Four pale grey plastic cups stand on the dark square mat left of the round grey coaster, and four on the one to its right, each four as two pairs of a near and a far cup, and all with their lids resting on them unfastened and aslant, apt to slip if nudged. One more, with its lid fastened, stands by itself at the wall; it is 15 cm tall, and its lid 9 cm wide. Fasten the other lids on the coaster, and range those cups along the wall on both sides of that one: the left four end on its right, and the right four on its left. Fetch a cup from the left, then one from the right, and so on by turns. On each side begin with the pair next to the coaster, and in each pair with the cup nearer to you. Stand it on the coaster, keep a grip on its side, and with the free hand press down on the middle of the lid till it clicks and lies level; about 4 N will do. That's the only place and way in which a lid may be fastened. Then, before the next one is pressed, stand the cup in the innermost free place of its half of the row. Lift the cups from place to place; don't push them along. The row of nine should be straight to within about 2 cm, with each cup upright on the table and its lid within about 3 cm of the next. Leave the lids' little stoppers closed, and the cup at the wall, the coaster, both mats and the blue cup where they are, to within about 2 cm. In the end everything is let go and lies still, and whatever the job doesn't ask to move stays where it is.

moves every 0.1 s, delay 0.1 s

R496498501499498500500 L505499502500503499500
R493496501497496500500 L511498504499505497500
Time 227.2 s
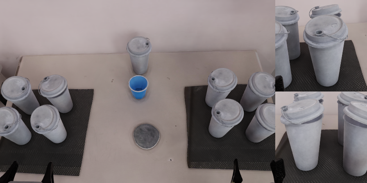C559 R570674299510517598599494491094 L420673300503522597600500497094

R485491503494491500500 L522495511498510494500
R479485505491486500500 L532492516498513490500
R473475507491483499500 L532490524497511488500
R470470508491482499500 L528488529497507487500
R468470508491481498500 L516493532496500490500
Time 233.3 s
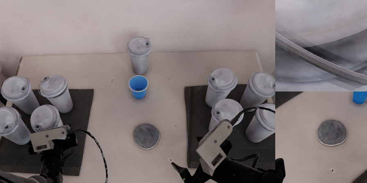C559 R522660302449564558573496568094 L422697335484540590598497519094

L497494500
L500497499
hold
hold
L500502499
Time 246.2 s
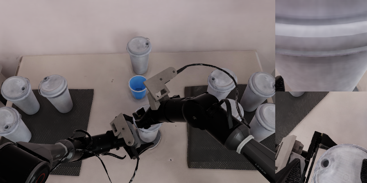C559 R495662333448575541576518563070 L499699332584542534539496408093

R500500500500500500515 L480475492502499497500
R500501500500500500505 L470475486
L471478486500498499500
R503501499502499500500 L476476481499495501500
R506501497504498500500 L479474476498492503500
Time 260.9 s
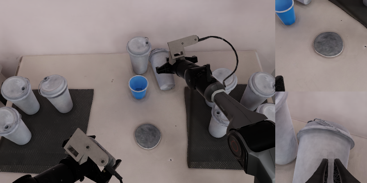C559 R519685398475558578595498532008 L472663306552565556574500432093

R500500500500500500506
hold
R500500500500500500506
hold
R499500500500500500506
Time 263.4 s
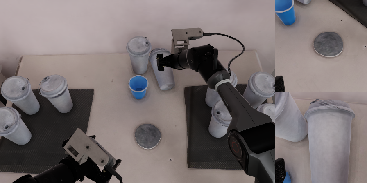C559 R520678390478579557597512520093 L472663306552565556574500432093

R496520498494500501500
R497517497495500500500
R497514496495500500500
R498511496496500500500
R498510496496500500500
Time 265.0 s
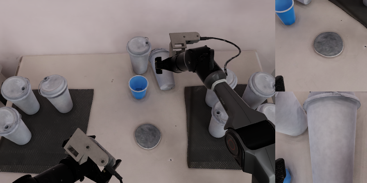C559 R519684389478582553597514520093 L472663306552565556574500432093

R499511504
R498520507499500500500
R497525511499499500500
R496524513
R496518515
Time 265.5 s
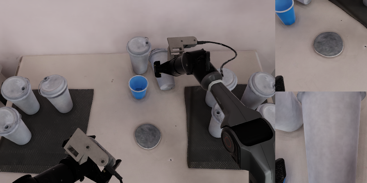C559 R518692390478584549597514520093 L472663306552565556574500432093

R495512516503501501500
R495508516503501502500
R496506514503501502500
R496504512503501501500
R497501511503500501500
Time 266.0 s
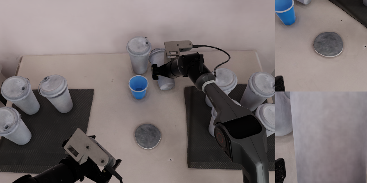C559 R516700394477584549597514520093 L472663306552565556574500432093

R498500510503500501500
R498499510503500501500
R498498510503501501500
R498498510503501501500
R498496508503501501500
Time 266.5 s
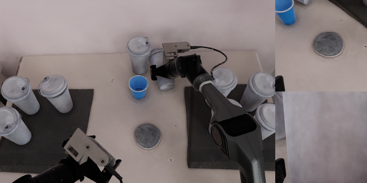C559 R515704396477584549597514521093 L472663306552565556574500432093

R499494507503501501500
R500491506503501501500
R500490506503501501500
R500490505503501501500
R500490505503501501500
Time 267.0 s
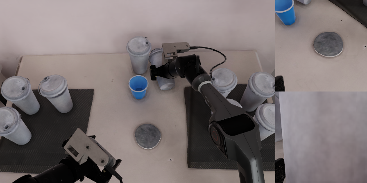C559 R515705396477584549597514521093 L472663306552565556574500432093

R500492504
R500493503
R500495502
R500496501
R500496501
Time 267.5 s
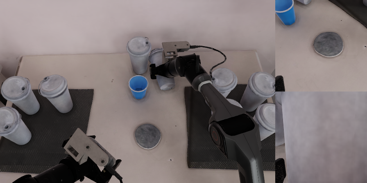C559 R515704397477583550597515520093 L472663306552565556574500432093

R500497501
R500497500
R500498500
hold
hold
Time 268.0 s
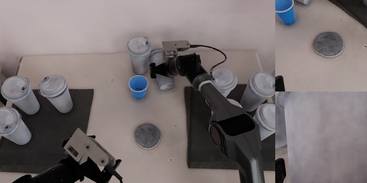C559 R515703398477583551597515520093 L472663306552565556574500432093

hold
R500501500500500500495
R500500500500500500495
R500500500500500500492
R500500500500500500492
R500500500500500500492
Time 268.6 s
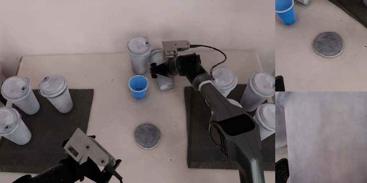C559 R515703398477583551597515520084 L472663306552565556574500432093

R500500500500500500492
R500500500500500500492
R500500500500500500492
R500500500500500500492
R500499500500500500492
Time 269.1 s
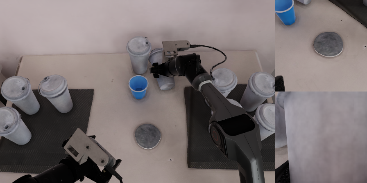C559 R515703398477583551597515520071 L472663306552565556574500432093

R506495501500500500492
R512490503500500500495
R522479505500500500506
R529469505
R526467497499498499500
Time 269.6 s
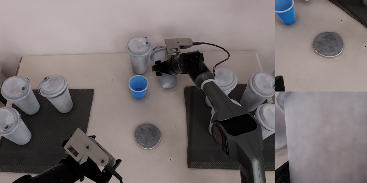C559 R518699399477583551597514520069 L472663306552565556574500432093

R518468488498496499500
R507476473496491498500
R499484461495486496500
R497494465494487497500
R495500462494486496500
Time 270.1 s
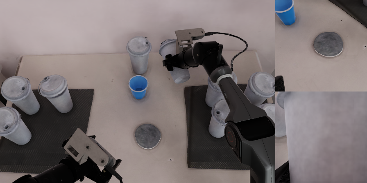C559 R525686393476584549595512527069 L472663306552565556574500432093

R493503458494484496500
R492505462494485497500
R490505460495483497500
R490506456495482497500
R491508460495484498500
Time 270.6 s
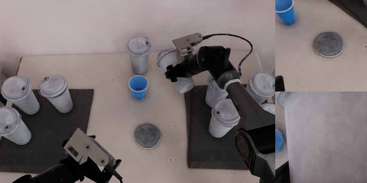C559 R524683379472587541589508545069 L472663306552565556574500432093

R490509459495483498500
R489510456494481499500
R490511461494484499500
R489512458494482499500
R489513453494481499500
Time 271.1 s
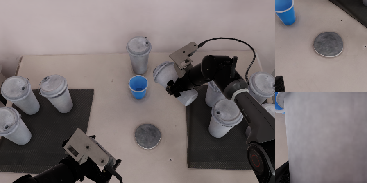C559 R522681365467588535578505563069 L472663306552565556574500432093

R489514458494483500500
R488514456494482500500
R488515453493481500500
R489515458493484501500
R489516456493483501500
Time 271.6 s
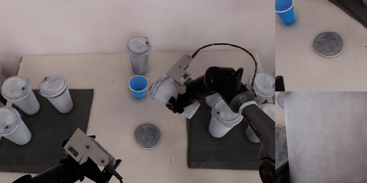C559 R520680350462588528562502579069 L472663306552565556574500432093

R489517452493481501500
R489517458493483501500
R488517455493482502500
R488518451493481502500
R489518457493484502500
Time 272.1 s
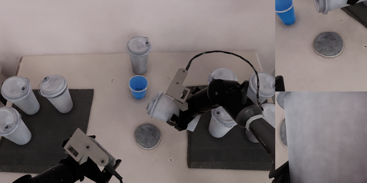C559 R518680336456587522544500590069 L472663306552565556574500432093

R488519456493482502500
R487520452493480503500
R488519459492484503500
R487520457493483503500
R486521453493481503500
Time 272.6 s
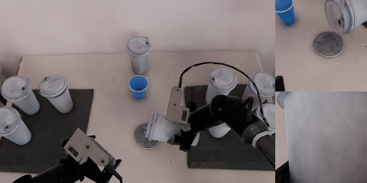C559 R516681322451586514523497597069 L472663306552565556574500432093

R488520460492484503500
R487523459492483503500
R486527457492482504500
R487525462491486503500
R486530470491489502500
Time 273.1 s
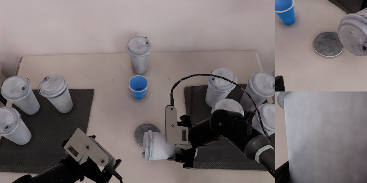C559 R513684310446584507501492600069 L472663306552565556574500432093

R486533476490491502500
R488531479490493502500
R490534481488495501500
R492534484487497500500
R492535484486498499500
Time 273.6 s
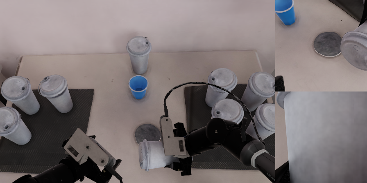C559 R511689308444583507493487599069 L472663306552565556574500432093

R493533483486498499500
R494530482486498500500
R495527481486498500500
R495526481486498500500
R496527481486498500500
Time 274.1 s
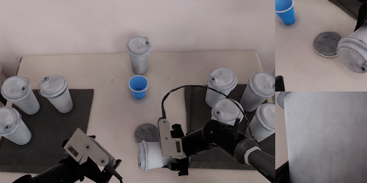C559 R510694309444583507493487599069 L472663306552565556574500432093

R496528480486498500500
R497527480486498500500
R497523480486498499500
R497521480486498499500
R497519480486499500500
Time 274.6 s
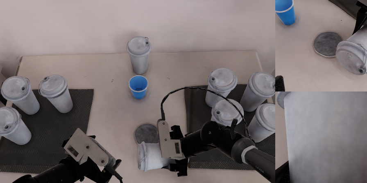C559 R509697309444583507493487599069 L472663306552565556574500432093

R497519479486499500500
R497519479486498500500
R497519479486498500500
R498516481488498500500
R499510486491498500500
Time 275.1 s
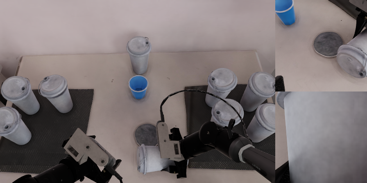C559 R509700307444583502493493599069 L472663306552565556574500432093

R499505491495499500500
R500502496
R500500498
hold
hold
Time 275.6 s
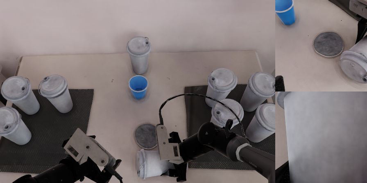C559 R509701304444583497492498600069 L472663306552565556574500432093

hold
hold
R500500500500500500524
R500500500500500500524
R500500500500500500514
hold
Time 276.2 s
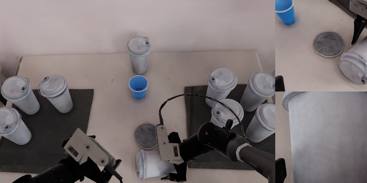C559 R509701304444583497492498600092 L472663306552565556574500432093

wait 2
R504493500
R508487501
R514478502
R519471505
R521466506
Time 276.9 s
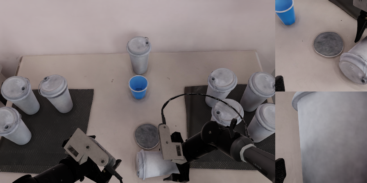C559 R511698303444582495492500600092 L472663306552565556574500432093

R521466505
R519470505
R517474504
R511483504
R506490504
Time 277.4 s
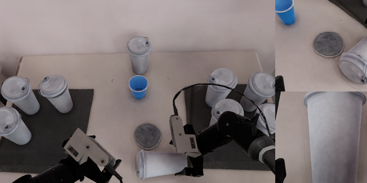C559 R518687304444582495491500600093 L472663306552565556574500432093

R502495504
R501496505
R501496505
R501497504
R500498503
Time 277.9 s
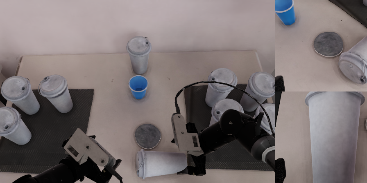C559 R519685305444583495491500600093 L472663306552565556574500432093

hold
hold
hold
hold
R499501499 L494499502
R497501499500500499500 L488498504500498500500
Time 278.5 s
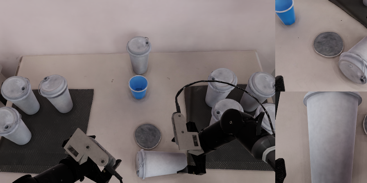C559 R519685305444583496492499600093 L471663306552565556574499433093

R495500498500499495500 L476495506501494500500
R494499497501499491500 L468492507501489499500
R491498495503499486500 L461491508501484498500
R489498493503500482500 L458492508500481499500
R492498495503500486500 L468496505500486499500
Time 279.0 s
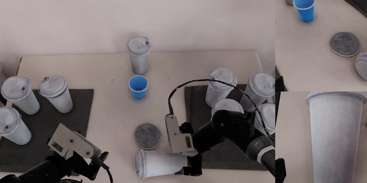C559 R517684304453588496490499599093 L461660310545564563582499443093

R491497496506502485500 L467496506500485500500
R489498495509502482500 L465494507500484500500
R487497495513504481500 L462494508500482500500
R487497496516506481500 L462492509500482501500
R487497498520506484500 L466492508500483501500
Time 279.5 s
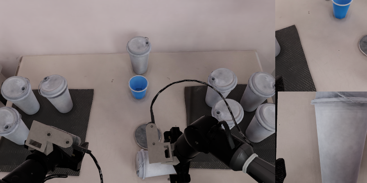C559 R512683299475597505492493599093 L447659313529564571593498463093

R486497501521506487500 L469492507500485501500
R490498504517504492500 L478495504500489500500
R491498506516503495500 L481496504500491501500
R492497507515501496500 L483496503500492501500
R492498507514501496500 L483496504500493501500
